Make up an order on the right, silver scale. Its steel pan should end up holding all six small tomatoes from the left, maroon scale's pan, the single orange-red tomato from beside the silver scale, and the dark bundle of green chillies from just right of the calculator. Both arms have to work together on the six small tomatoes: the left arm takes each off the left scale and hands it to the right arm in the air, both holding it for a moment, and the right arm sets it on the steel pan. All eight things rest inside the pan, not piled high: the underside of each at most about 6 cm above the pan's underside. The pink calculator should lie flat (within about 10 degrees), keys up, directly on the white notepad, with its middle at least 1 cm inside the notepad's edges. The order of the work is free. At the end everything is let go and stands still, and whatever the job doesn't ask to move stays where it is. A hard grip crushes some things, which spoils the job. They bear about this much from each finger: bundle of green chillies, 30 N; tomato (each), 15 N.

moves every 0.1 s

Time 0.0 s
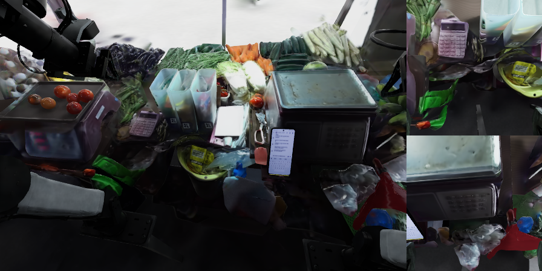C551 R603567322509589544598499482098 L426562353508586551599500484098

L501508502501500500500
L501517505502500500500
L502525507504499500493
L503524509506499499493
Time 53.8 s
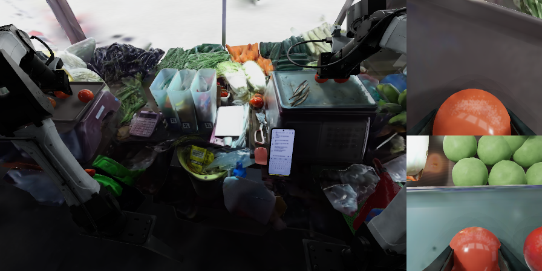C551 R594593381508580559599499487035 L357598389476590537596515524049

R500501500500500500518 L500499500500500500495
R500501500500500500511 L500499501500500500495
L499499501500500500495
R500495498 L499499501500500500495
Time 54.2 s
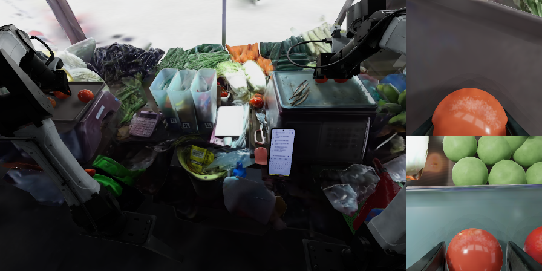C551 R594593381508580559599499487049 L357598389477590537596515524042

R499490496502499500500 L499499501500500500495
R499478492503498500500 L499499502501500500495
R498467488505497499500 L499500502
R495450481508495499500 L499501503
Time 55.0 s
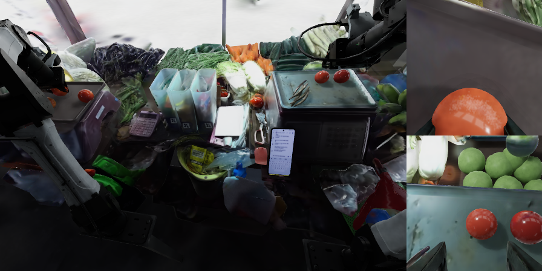C551 R590576372502573569600498499049 L357592389475589539596516525040

R446481472515467495500 L513447488503501500500
R437486476516463495507 L532455481505504495500
R434483476518462494507 L550464476507506491500
R434478477521461495505 L565480475510509487500
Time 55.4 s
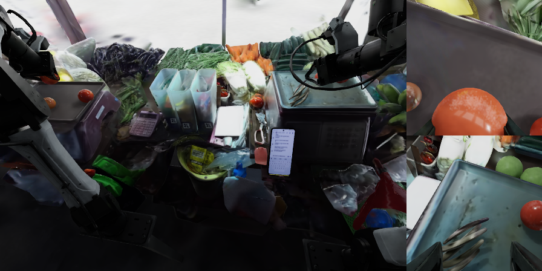C551 R576578364484568572596494527055 L361579385475586544596515524040

R434476476522461495500 L572489482512511484500
R436477476523461496500 L577495488515512483500
R436478477523461497500 L579495492518513482500
R437480478523461499500 L585494491520514480500
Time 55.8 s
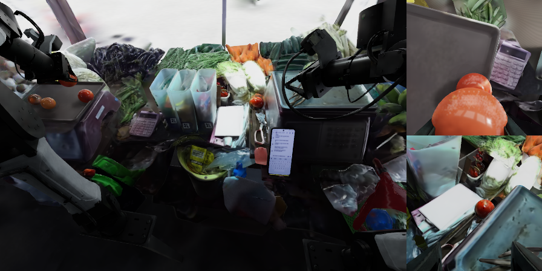C551 R557576357460558571580484558056 L384577376493583555599499514040

R437480479524461500500 L590489490522515478500
R438480480525461502505 L593487489521518476500
R439479481525461504505 L594488488519520474500
R441479483526461505500 L594491486516523473500
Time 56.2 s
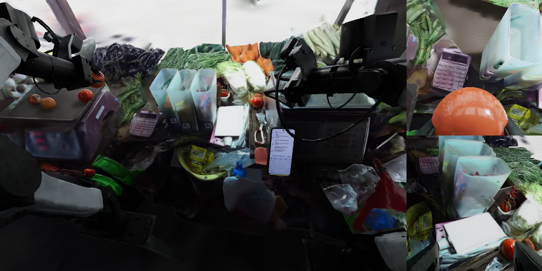C551 R538575352433543560552470580061 L416574368523569569597476492040

R442482484525461506500 L595494483512525471500
R444487485524462507500 L596495481509527470500
R446488485523463508500 L596494478507529470500
R450487485523465509500 L595494476505532469500
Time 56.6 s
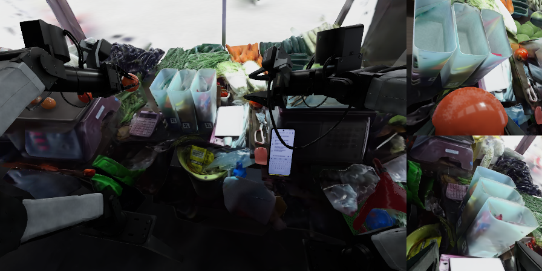C551 R522575350413529540525457586061 L446574361558553562581453464040

R454486485522466509500 L594494474504533469500
R459483486521469509500 L590493474504533470500
R462479487521471509500 L586491474504532471500
R467477487520474508500 L572487478504527474500
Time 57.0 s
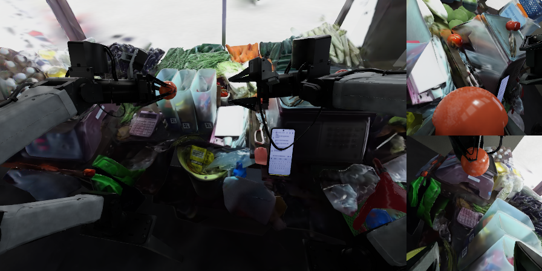C551 R510576349404519519505445583061 L474576352586533538550435443040

R470479487518477507500 L561486482504523477500
R475483488514480506500 L545488488504518481500
R479487488512483505500 L535490490504514485500
R483489489509485504500 L526492492503511488500
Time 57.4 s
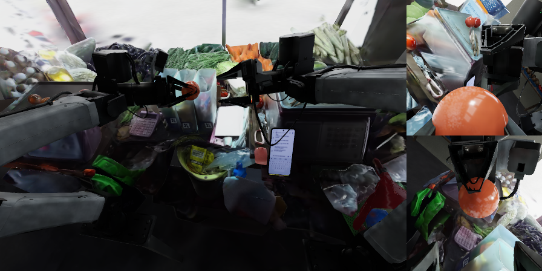C551 R504574348401513504495435576061 L489574348596517523528430435040

R485490490508487504500 L523494491503510490500
R488489491506490503500 L515497492502508493500
R491491491504493502500 L509500494501506495500
R494491492503494502500 L504501496500504497500
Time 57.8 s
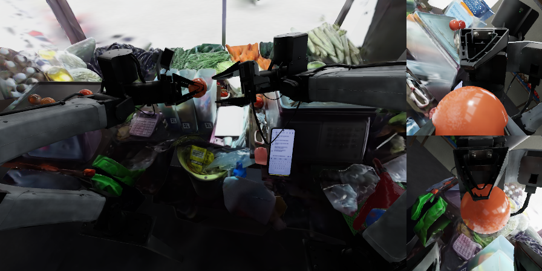C551 R501574348401511499491432573061 L493571347598510518520430432040

R495491493502495502500 L503504496500503498500
R495491494502496501500 L502507496499503499500
R495492494501496501500 L502508495
R496494495500497501500 L502508496
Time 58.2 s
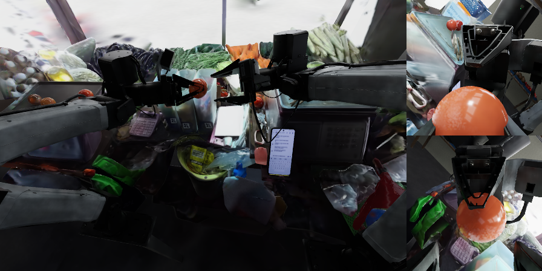C551 R500571347401510496490430570061 L493572346598509516518429431040

R498498496 L502504497
R499501498
hold
hold
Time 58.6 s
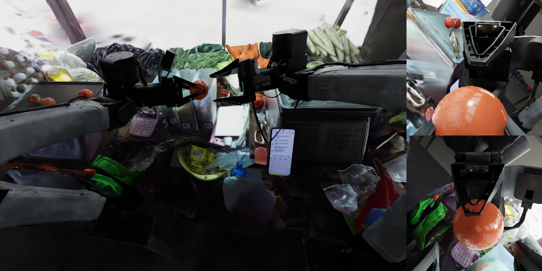C551 R500571346401509495490430570061 L494573346599509515516429431040

hold
hold
R491501500
R482502500
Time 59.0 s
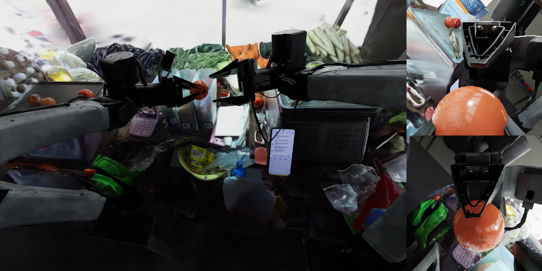C551 R499571345401509494489431572061 L494573346599509515516429431040

R475501500
R474499503
R480496506503504500495
R485496506502503500495
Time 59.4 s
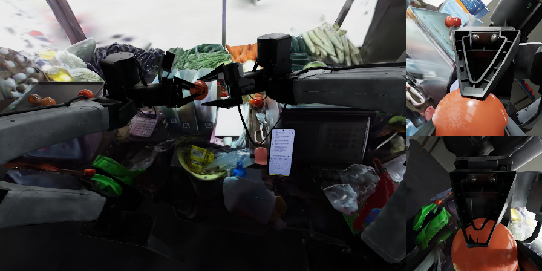C551 R491572344401510492487431572058 L494573346599509515516429431040

R492498506502503500495
R496499506501503500495
R499499506501504500495
R500499506501503500500
